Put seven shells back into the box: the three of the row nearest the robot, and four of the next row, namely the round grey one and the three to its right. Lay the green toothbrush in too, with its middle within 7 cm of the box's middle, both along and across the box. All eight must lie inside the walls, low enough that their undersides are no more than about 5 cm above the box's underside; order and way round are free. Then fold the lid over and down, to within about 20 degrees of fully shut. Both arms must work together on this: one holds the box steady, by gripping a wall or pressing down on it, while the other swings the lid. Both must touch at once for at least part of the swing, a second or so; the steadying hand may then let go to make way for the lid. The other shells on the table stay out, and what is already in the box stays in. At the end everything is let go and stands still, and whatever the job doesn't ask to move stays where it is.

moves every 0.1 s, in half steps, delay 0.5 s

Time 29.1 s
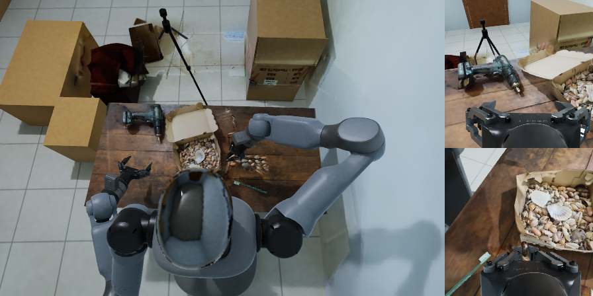C570 R497778337457588480457500590012e594657316 L405766338521558579596504472104e416733192

R475554487
R483540487
R495520495
R502508498
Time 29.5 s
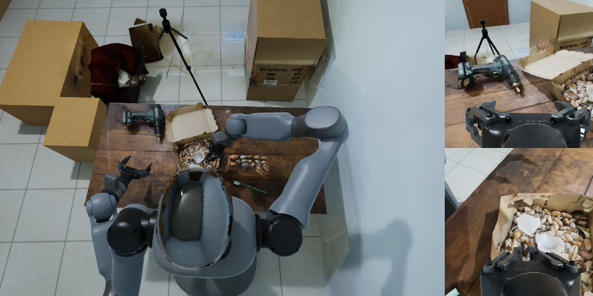C570 R475789337454585475452499588012e580667329 L405766338521558579596504472104e416733192

R504502501
hold
hold
hold
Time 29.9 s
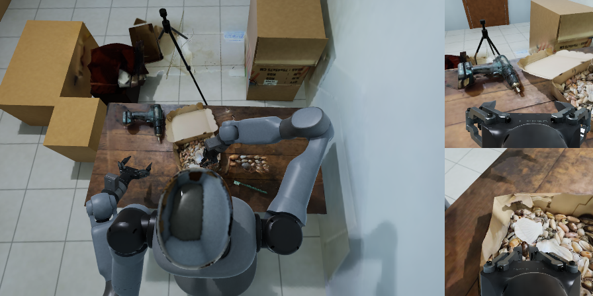C570 R471796335454585475452500588012e574673332 L405766338521558579596504472104e416733192

hold
R502500502502500500514
R500496500502500500512
R521460510500500500509
R540426522
R568414532503500497500
R587416524503498495500
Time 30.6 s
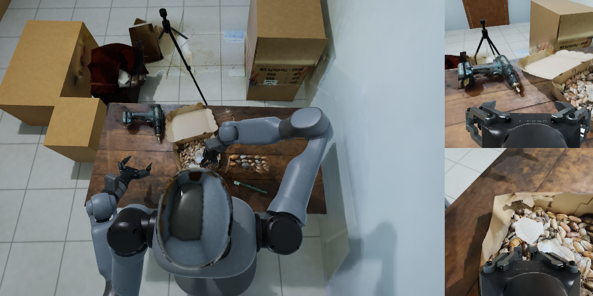C570 R471797335454585476452500588013e574673332 L405766338521558579596504472104e416733192

R613450512505498493500
R626482505506496490500
R631510492506496489500
R626520497506498489500
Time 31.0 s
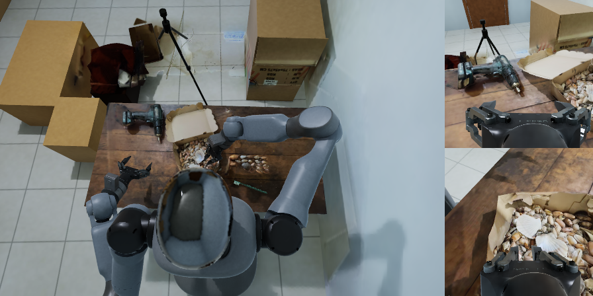C570 R480785338455586476452500588023e582666327 L405766338521558579596504472104e416733192

R623538493504498489500e556510447
R620548498506498490500e551518452
R605552493505500493500
R591550496503500493500
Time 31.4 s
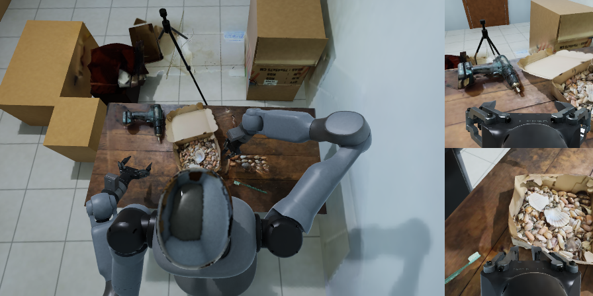C570 R506780341462590479450499587023e595657316 L405766338521558579596504472104e416733192

R563538498
R545528500
R520514500
R508504500
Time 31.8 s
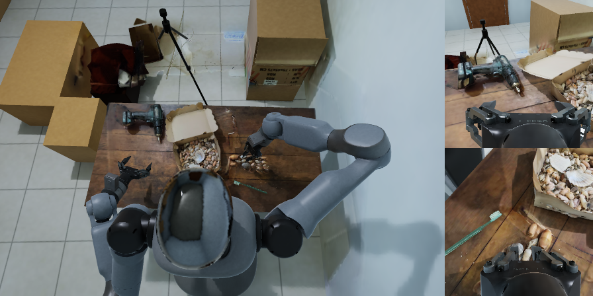C570 R531789340469593483448499586023e604659307 L405766338521558579596504472104e416733192

hold
hold
R495518497500490500500
R488538492500480500500
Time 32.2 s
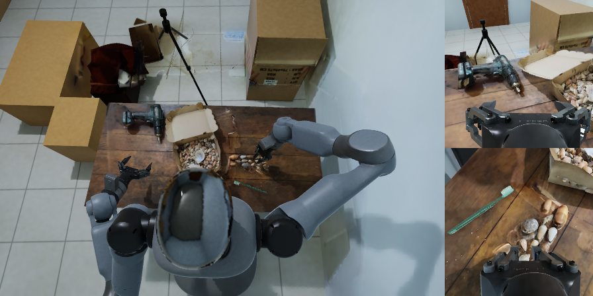C570 R541795340471594483448500586023e607661304 L405766338521558579596504472104e416733192

R488540490498486500500
R490530494
R493520497
R493514497
R496506501
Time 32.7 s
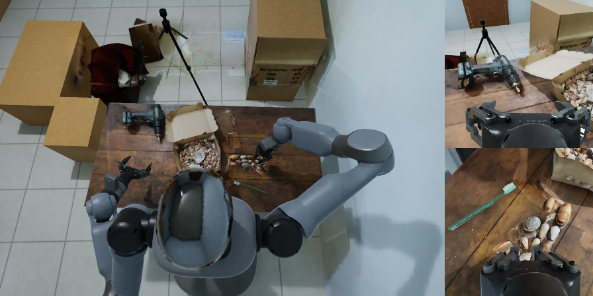C570 R540798339471594482444499583023e606662305 L405766338521558579596504472104e416733192

hold
hold
hold
R498500502502500500477
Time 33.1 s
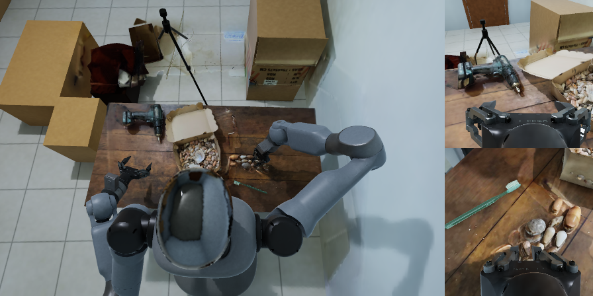C570 R538804338472594480441500581023e604665310 L405766338521558579596504472104e416733192

R500500500502500500477
R500500498500500500488
R500500500500500500488
R500500500500500500488
R498458500
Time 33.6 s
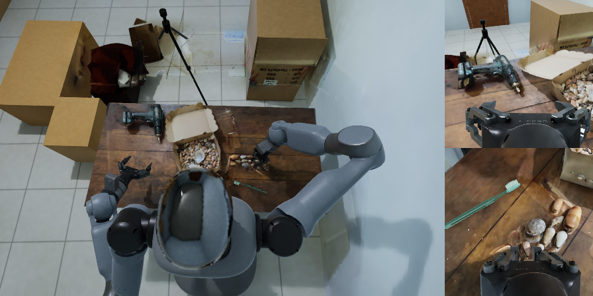C570 R538804338472594480441500581013e603665310 L405766338521558579596504472104e416733192

R494416501
R467390507499504504490
R442386509496506509490
R409412516496506511490
R388442521496506511490
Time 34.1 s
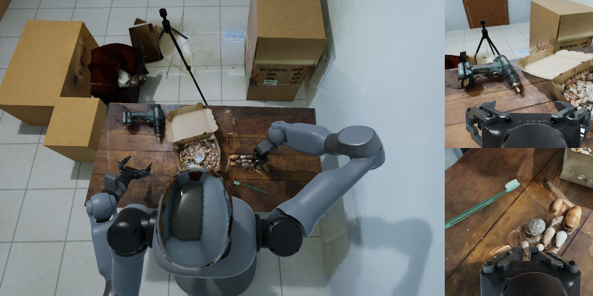C570 R538803338472594480441500581013e604664309 L405766338521558579596504472104e416733192

R374474515494504510490
R373496518494506510490
R372512516492508510490e442540564
R372518516492508512490e440548560
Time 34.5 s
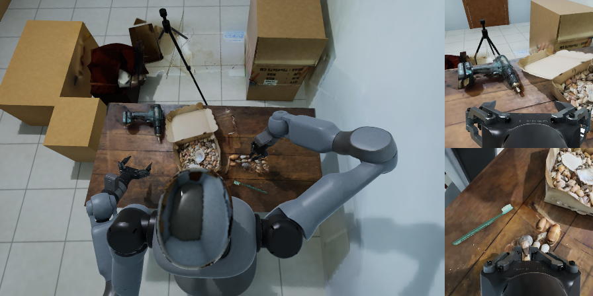C570 R530782339468592479444500583013e605656306 L405766338521558579596504472104e416733192

R386542504496506509490
R403562495497504505490
R433570482
R455566481
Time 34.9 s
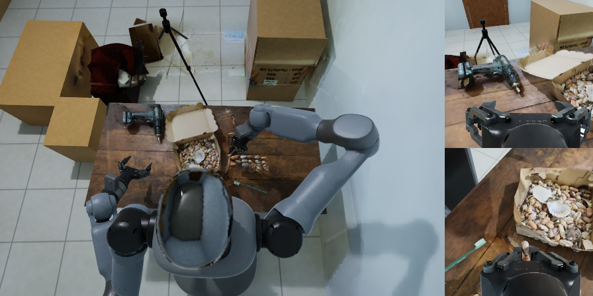C570 R504777343460589477448499586013e594657317 L405766338521558579596504472104e416733192

R475550487
R483538487
R493520495
R499508496
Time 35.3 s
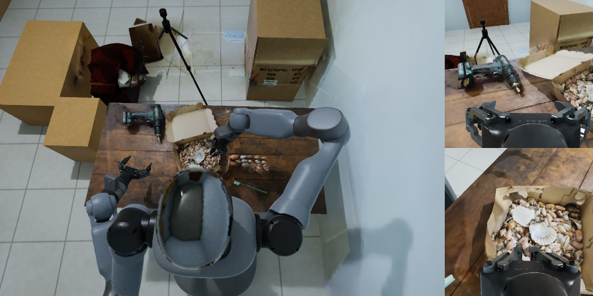C570 R480788343454586476452499588013e581668328 L405766338521558579596504472104e416733192

hold
hold
hold
R500498500500500500527
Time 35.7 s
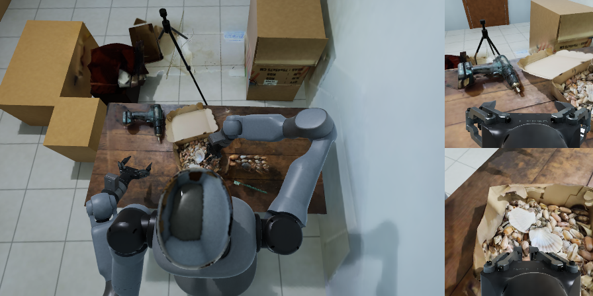C570 R476796341454585475452499588013e577674331 L405766338521558579596504472104e416733192

R500496500500500500527
R521462510500500500522
R539426520500500500507
R571414523503516495500
R592420510504528491500
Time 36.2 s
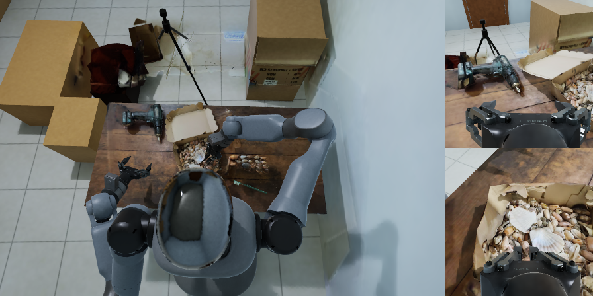C570 R476796341454586475452500588017e577673331 L405766338521558579596504472104e416733192

R613456485502534489500
R618488470501538487500
R622522457501540485500
R614534459503540487500e581514404
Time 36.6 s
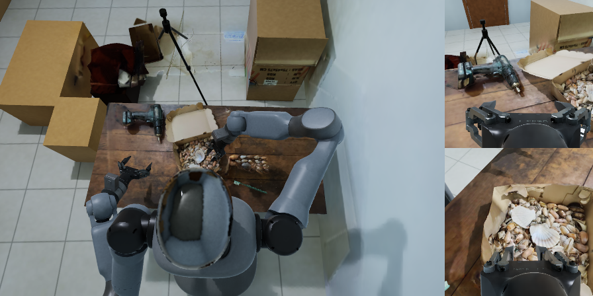C570 R484785345455587478456500590039e585667325 L405766338521558579596504472104e416733192

R600544462502532489500
R581544468501524494500
R558534477499514496500
R541526483
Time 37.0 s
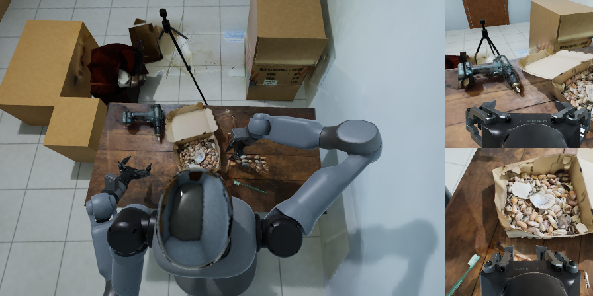C570 R510782342460592493484500599039e603661309 L405766338521558579596504472104e416733192

R517510492
R507504496
hold
hold
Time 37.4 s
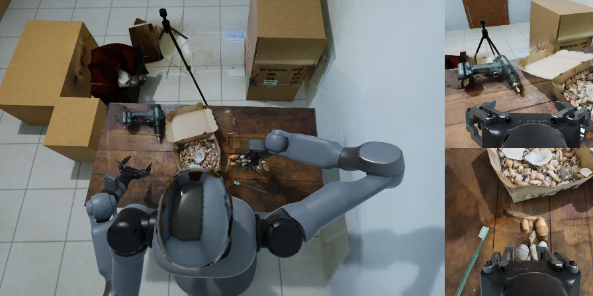C570 R529791337466594501503499600039e614663295 L405766338521558579596504472104e416733192

hold
hold
hold
hold
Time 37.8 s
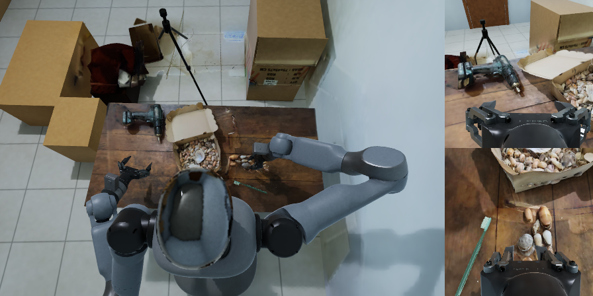C570 R531792336466594501503500600039e614665294 L405766338521558579596504472104e416733192

R488524503
R478548503
R479550498
R485540499
R490526502
R492516500
R494506501
R496502501
hold
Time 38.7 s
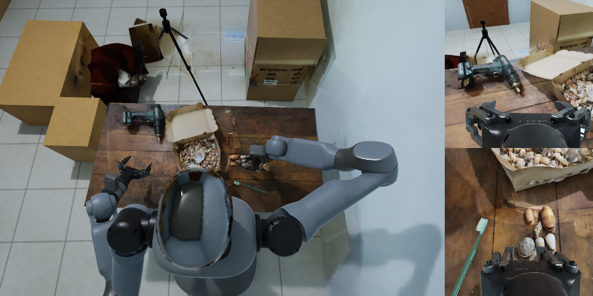C570 R528801336466594501503499600039e612668299 L405766338521558579596504472104e416733192

hold
R496498499
R496498499
hold
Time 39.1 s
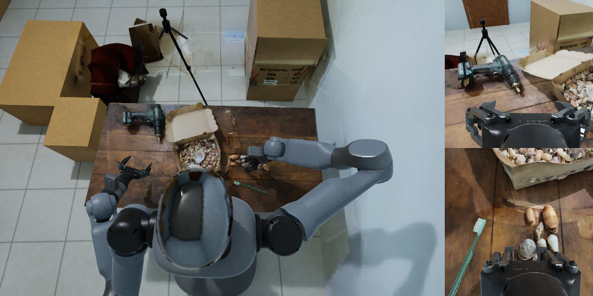C570 R527803336466594501503500600039e611670301 L405766338521558579596504472104e416733192

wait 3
R500500500500500500461
R500500500500500500461
R500500500500500500473
R500500500500500500473
R500500500500500500473
R498464500
R496426501
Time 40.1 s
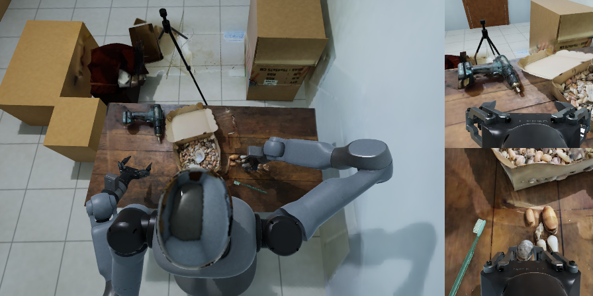C570 R527803336466594501503500600028e611669301 L405766338521558579596504472104e416733192

R476398503501490506490
R460388503500480510490
R429410505501474512490
R405436506501472512490
R389470500498472511490
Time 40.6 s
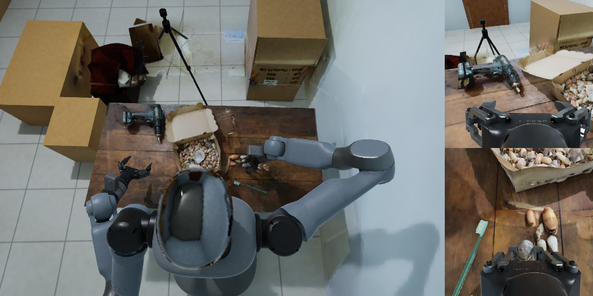C570 R527796336466594501503500600028e611666299 L405766338521558579596504472104e416733192

R384494503499472513490
R384522495497472513490
R390536495496472511490
R410554491498480509490
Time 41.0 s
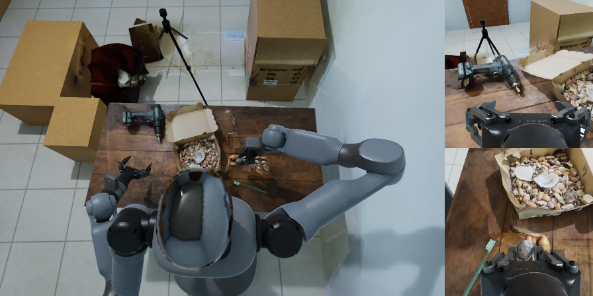C570 R515779336460591495488501599028e610660300 L405766338521558579596504472104e416733192

R426568490499488504490
R450570486
R463560488
R480544492
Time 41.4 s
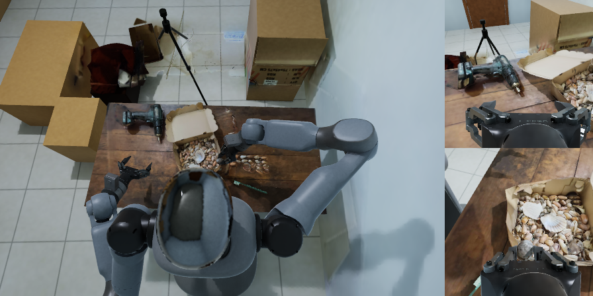C570 R490779335454587484467500594028e596662316 L405766338521558579596504472104e416733192

R486534493
R496520501
R502508500
R502502502
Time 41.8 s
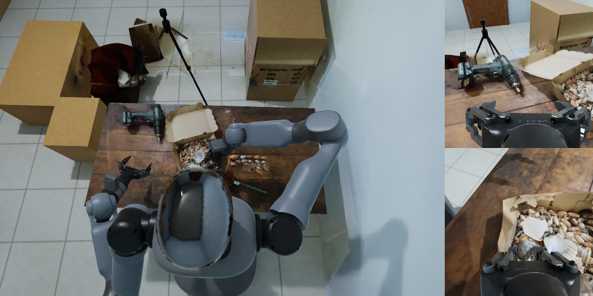C570 R475793332452586480460500592028e583672328 L405766338521558579596504472104e416733192

R502502502
R502502502
hold
hold
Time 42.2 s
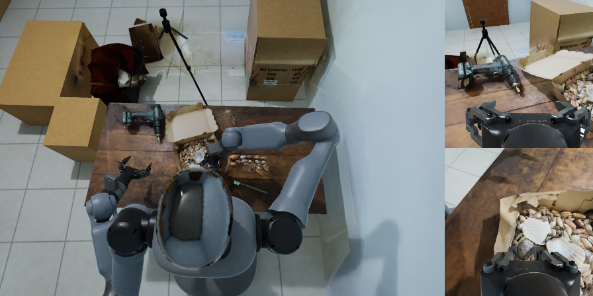C570 R473797331452585479460500592028e580676329 L405766338521558579596504472104e416733192

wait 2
R502500500500500500514
R502498500500500500508
R523460509500500500505
R543424517
R570412513502514500500
R590416492502526500500
R607450458499538496500
R611480437499546496500
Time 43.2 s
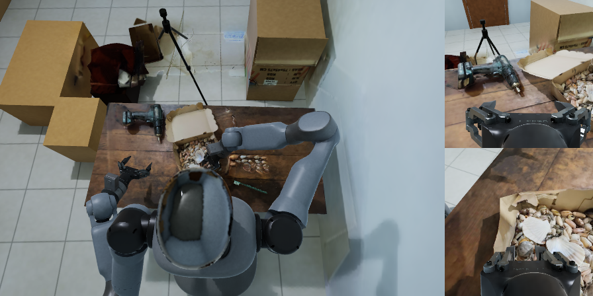C570 R475795331453586479459501591036e584673326 L405766338521558579596504472104e416733192

R611508418497548497500
R606520422499548496500
R602534424497548497500
R599542429497548497500
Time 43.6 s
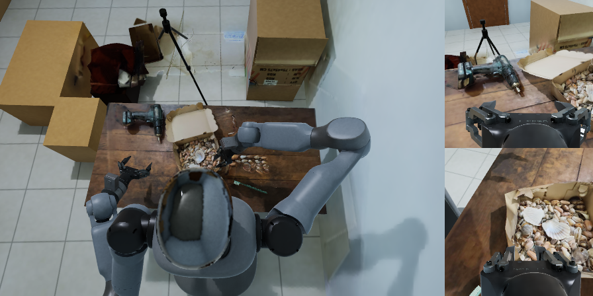C570 R494780333452587490478499597035e601665310 L405766338521558579596504472104e416733192

R587548440500540498500
R574548447500530500500
R553536462498516500500
R537526473
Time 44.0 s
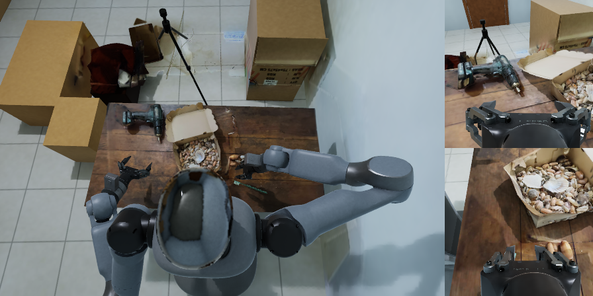C570 R519785319455589507514499599035e620668278 L405766338521558579596504472104e416733192

R519512492
R507506494
hold
hold
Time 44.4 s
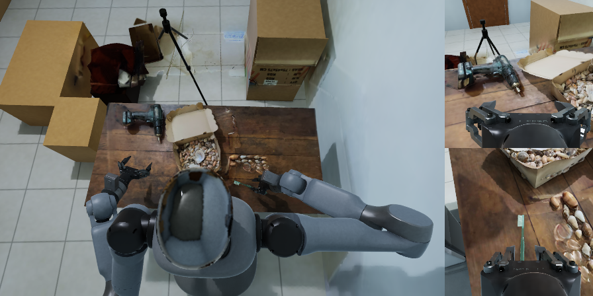C570 R536794308459590516535499594035e626675249 L405766338521558579596504472104e416733192

R489518506500500500495
R480536513500500500495
R483538506
R490532500
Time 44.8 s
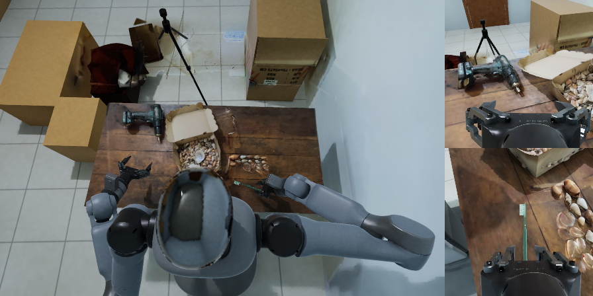C570 R538796307459590516536499593035e625675248 L405766338521558579596504472104e416733192

R494522499
R496514501
R497506503
hold
hold
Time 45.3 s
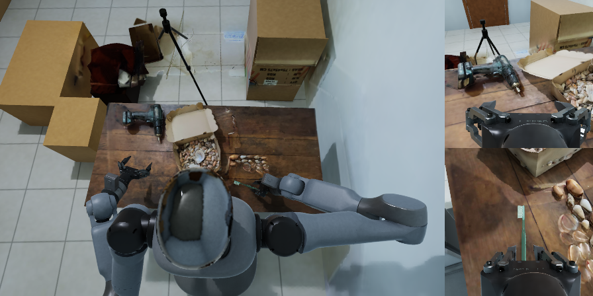C570 R535801309459590517536499593031e625673260 L405766338521558579596504472104e416733192

hold
R498498502500500500470
R500498500500500500470
R500500500500500500481
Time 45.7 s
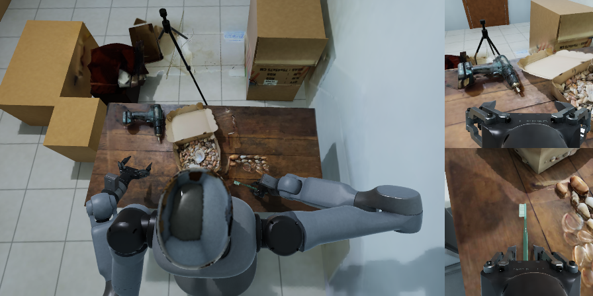C570 R534804309459590516535499594031e625673266 L405766338521558579596504472104e416733192

R500500500500500500494
R500500500500500500494
R500500500500500500494
R500458500
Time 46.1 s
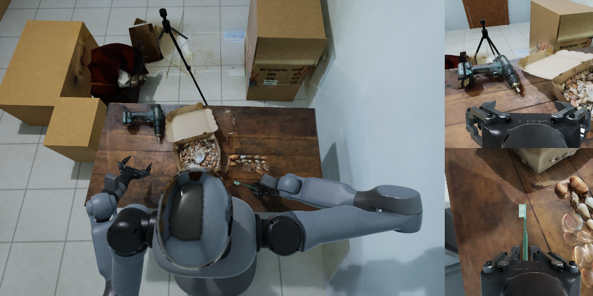C570 R534804309459590516536499593007e625673265 L405766338521558579596504472104e416733192

R500416500
R484382510503498503494
R475368518503494503494
R437400540504476501494
R404438558504458501494
R397476562503450497494
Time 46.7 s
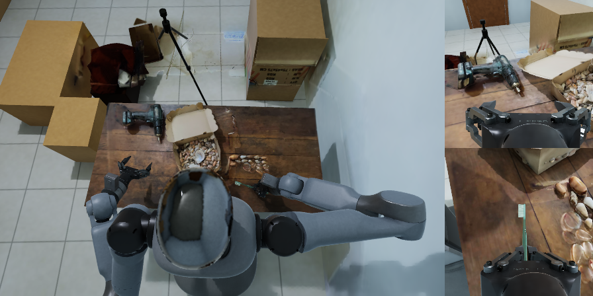C570 R535797308460590515535500594007e625673259 L405766338521558579596504472104e416733192

R397496570503452497494
R391506565502452498494e388444707
R390506567500454500494e374460673
R393504571502454500494
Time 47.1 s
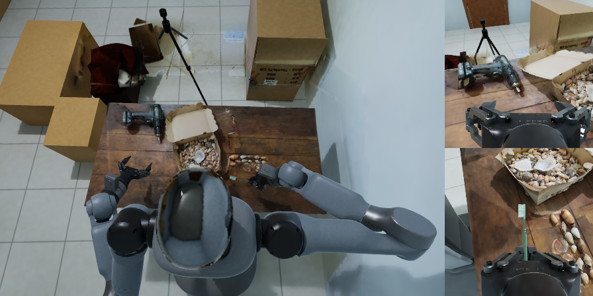C570 R522777314456589508519501598007e622671262 L405766338521558579596504472104e416733192

R392504575502454500494
R391508573502468500494
R394510577502482500494
R420536554500492500494
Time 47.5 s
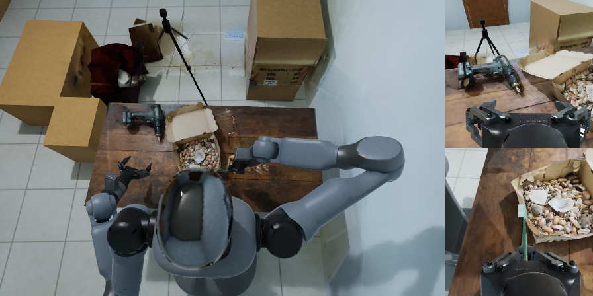C570 R499776326456589492483500599007e603657306 L405766338521558579596504472104e416733192

R444562543
R475572518
R493568508
R503552503e499546506
